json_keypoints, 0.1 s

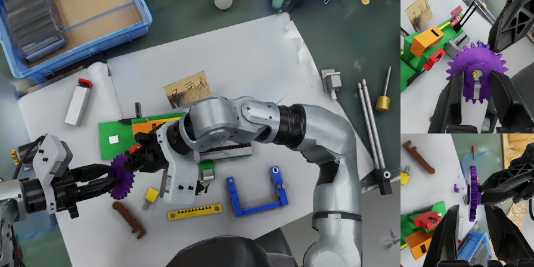R 235 88 227, -10 76 -64, 24 64 73, 27. L 235 135 214, 2 -88 -48, -78 -31 55, 28. Camera 155 4 824, 17 -5 -98, -30 -95 0
{"right": {"points": [247.3, -2.9, 303.5, 229.8, 73.3, 209.4, 241.1, 103.6, 243.7]}, "left": {"points": [233.1, 240.7, 271.1, 216.5, 127.9, 226.6, 253.6, 142.8, 200.6]}}

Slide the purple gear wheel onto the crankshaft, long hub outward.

{"right": {"points": [246.8, 2.1, 299.2, 228.9, 78.6, 205.6, 240.2, 108.3, 239.2]}, "left": {"points": [233.2, 240.7, 271.4, 227.4, 132.2, 219.3, 243.0, 138.5, 208.4]}}
